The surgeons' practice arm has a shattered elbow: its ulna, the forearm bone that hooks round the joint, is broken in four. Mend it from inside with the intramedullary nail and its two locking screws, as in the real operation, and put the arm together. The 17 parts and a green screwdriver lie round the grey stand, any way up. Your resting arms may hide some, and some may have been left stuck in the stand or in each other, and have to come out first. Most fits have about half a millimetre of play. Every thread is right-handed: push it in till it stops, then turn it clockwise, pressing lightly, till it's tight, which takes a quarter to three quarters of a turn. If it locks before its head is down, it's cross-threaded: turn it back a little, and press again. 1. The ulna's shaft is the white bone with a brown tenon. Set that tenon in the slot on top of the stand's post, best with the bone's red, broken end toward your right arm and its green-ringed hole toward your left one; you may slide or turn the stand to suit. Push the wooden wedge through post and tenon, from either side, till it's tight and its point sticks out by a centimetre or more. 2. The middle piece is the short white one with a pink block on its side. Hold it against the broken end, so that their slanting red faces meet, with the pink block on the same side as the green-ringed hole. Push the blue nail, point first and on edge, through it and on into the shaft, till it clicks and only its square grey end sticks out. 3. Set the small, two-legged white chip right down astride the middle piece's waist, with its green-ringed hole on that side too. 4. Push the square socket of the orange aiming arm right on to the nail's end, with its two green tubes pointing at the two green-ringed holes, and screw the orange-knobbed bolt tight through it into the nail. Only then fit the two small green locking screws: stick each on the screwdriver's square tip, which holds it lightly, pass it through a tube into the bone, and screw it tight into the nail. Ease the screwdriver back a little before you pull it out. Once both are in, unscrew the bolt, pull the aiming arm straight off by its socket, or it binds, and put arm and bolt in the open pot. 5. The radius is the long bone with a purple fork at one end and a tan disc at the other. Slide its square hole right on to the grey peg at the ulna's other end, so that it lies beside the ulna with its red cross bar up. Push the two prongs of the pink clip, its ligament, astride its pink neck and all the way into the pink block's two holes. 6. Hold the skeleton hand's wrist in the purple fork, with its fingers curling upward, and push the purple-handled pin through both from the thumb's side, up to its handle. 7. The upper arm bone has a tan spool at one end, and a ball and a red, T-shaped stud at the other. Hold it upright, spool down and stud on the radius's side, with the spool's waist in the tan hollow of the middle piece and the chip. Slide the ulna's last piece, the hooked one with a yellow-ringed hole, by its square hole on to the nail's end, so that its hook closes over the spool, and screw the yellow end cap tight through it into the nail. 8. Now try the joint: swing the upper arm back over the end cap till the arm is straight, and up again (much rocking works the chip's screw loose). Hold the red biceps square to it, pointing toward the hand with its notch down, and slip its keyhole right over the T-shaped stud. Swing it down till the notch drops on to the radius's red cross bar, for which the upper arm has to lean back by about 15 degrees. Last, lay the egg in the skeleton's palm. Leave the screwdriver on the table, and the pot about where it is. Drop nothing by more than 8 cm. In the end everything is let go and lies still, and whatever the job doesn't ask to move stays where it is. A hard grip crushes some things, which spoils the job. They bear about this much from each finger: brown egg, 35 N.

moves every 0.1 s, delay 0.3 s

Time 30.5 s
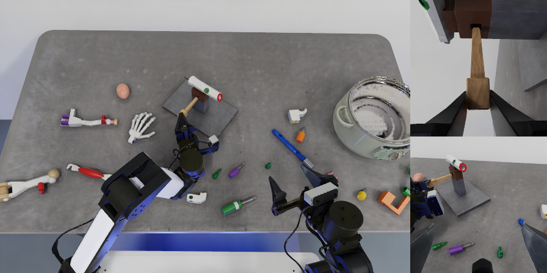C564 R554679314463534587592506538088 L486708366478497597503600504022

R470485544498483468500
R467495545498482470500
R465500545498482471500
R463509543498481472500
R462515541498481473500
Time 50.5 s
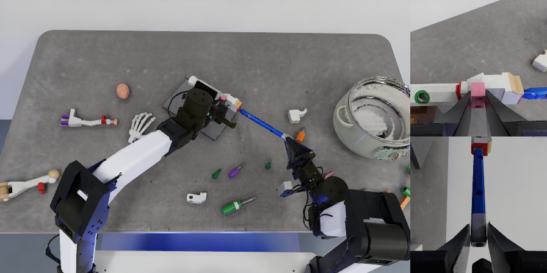C564 R561696341460499592498400498016 L517690369550550571582500442013

R496500503
R496500503
R496500503
R497500503
R498500502
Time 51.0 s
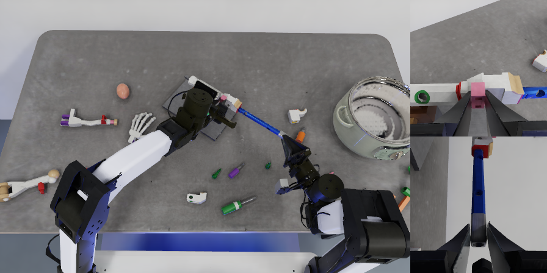C564 R559696343460499592497400498016 L517691369550550571582500442013

hold
hold
hold
hold
R498500501
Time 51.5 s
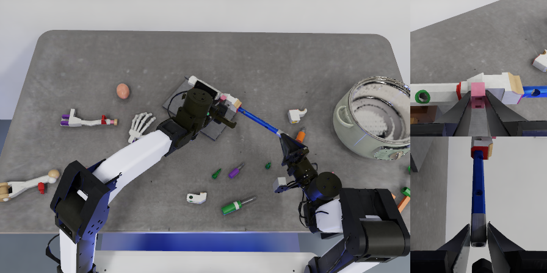C564 R558696344460499592497400498016 L517691369550550571582500442013

R497500502
R495500503
R493500505
R492500506
R491500506
R491500506
R491500507
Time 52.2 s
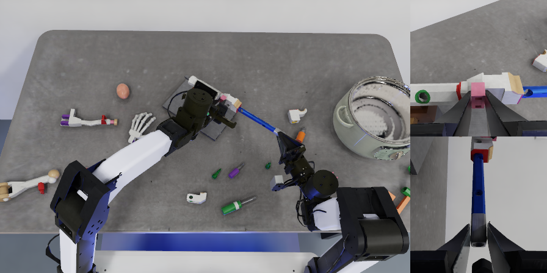C564 R556696345460499592497400498016 L517691369550550571582500442013

R491500507
R491500506501500500490
R491500506
R491500506
R492500506
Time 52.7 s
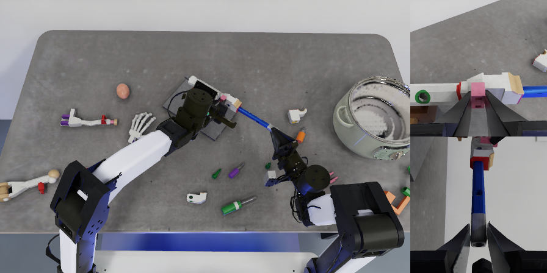C564 R552696349460499592497400498016 L517691369550550571582500442013

R493501505
R494501504
R495501504
R496501503
R496501503
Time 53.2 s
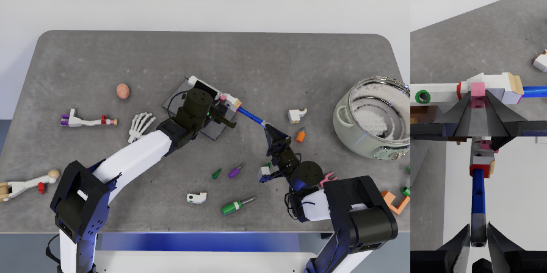C564 R548696351460498592497400497016 L517691369550550571582500442013

R496501503
R495501503
R495501503
R496501503
R497501502
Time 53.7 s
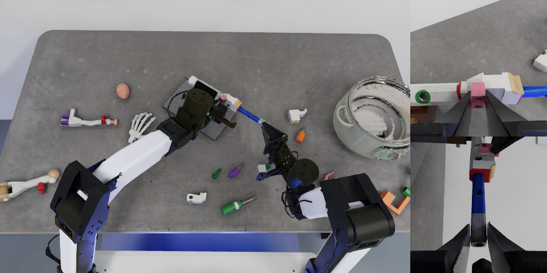C564 R546696353460498592497400497016 L517690369550550571582500442013

R498501502
R499501501
hold
hold
hold
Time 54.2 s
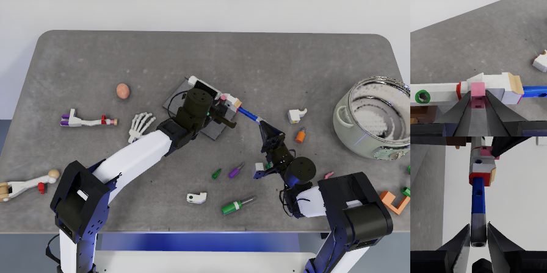C564 R545696354460498592497400497016 L517690369550550571582500442013

R498501502
R496501503
R493501505
R491501507
R489501509500499500490
R488501509
R488501509
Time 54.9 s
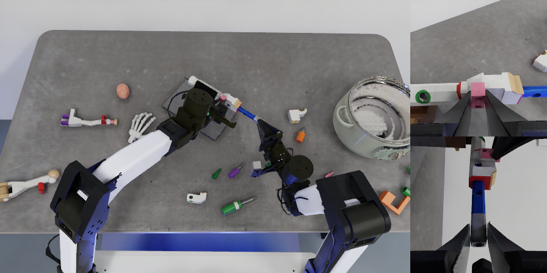C564 R543696355460498592497400497016 L517690369550550571582500442013

R488501509
R489500509
R490500508
R493501506
R494501505
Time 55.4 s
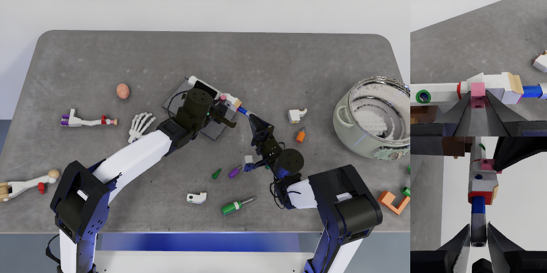C564 R537696360459498591497400496016 L517690369550550571582500443013

R495501505
R495501504
R496501504
R495501505
R496501504
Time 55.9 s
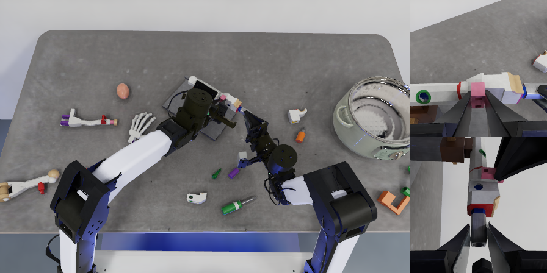C564 R534696362459498591497400496016 L517690369550550571582500443013

R497501503
R499501502
R499501502
R499501502
R499501502
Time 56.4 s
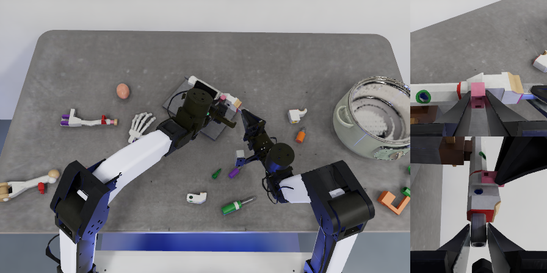C564 R532696363459498591497400496016 L517690369550550571582500443013

R499501502
R499501502
R499501502
R499501502
R499501502
R499501502
R499501502
R499501502
R499501502
R499501500
R500501499
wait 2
R500501499500501500514 L500500500500500500514
R499501499500501500514 L500500500500500500514
R499501499500500500512 L499500500500499500512
L496499504501497501500
L495499504501497501500
L496499503
L497499502
R504500493 L496497498
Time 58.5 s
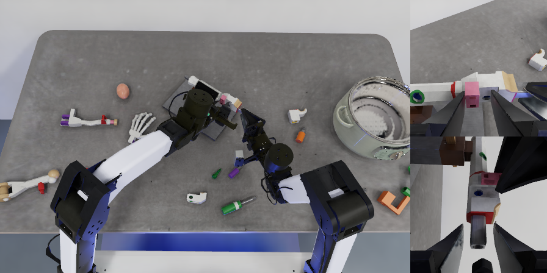C564 R532696363460498592497400497029 L518691368551550570581500441026

R507500487 L494495494
R508499483 L490498485499502504500
R507498483 L488503477498505508500
R504498489 L488518465496513516518
R501498496 L489531457494519523518
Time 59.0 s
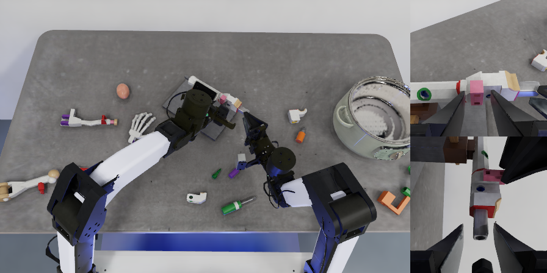C564 R534697360460499592497400497029 L516689367550550571582501442026

L488541449491525527510
L486543445490528528500
L482540442489530527500
L479537440489531525500
L476532438488532522500
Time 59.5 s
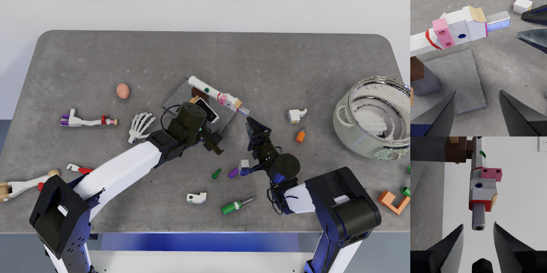C564 R535696356460498592497400497029 L509699350547570554563517424044

L475528437487533520500
L474521438487532517500
L473518440486530515500
L478511453488523510500
L483507465490517507500
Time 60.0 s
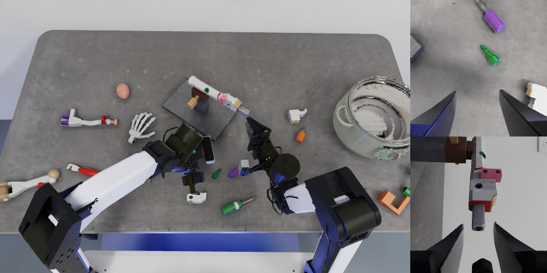C564 R535696356460498592497400497029 L499713324535592519514515402044

L492503480494510503500
L497501489497505501500
L499500494
L499500495
L499501495
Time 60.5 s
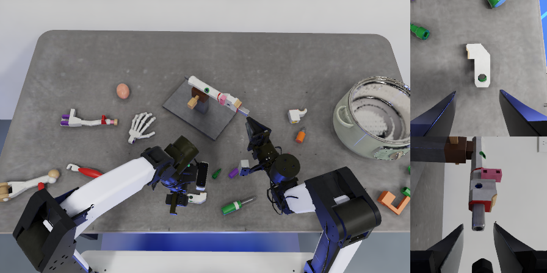C564 R535696356460498592497400497029 L492716309525597499485503401044

L499501495
L500500496
L500499498
L500500498
hold
